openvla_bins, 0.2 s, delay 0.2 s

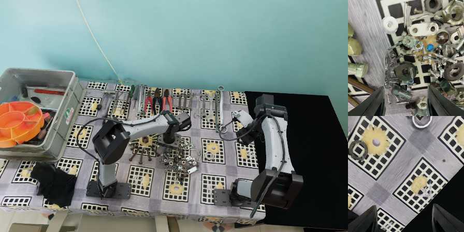R 307 94 879, -11 42 90, 82 -48 32, 57. L -24 149 989, -2 53 85, 96 23 -13, 44. Camera 977, 1 -53 -85

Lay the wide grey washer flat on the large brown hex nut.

128 128 128 128 128 128 151 128 128 128 128 128 128 113
